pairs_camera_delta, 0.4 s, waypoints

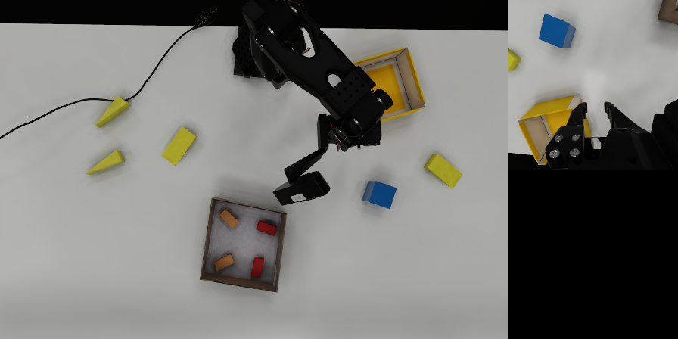R 136 -47 644, 6 9 99, -100 4 6, 20. Camera 738, 1 -2 -100

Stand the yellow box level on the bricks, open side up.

position x=+24 y=-66 z=+22 rotation rx=+3.6 ry=-4.3 rz=-13.2 grip=-1
